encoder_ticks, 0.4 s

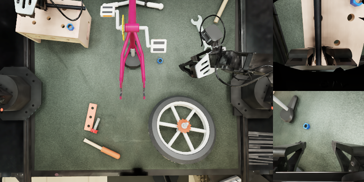R joints -21 -19 61 -6 15 49, 107 -186 64, 19 51 -84, 48 -79 -38, 57. L joints 56 -3 20 1 73 64, 284 296 140, -1 0 -100, -99 11 1, 12. Camera -4 5 704, 1 -1 -100, -1 -100 1
1805,1837,2745,1980,2215,2601,57,2686,2009,2276,2062,2881,2778,12

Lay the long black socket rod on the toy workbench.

1805,1837,2745,1980,2215,2601,57,2685,2008,2277,2063,2885,2778,30
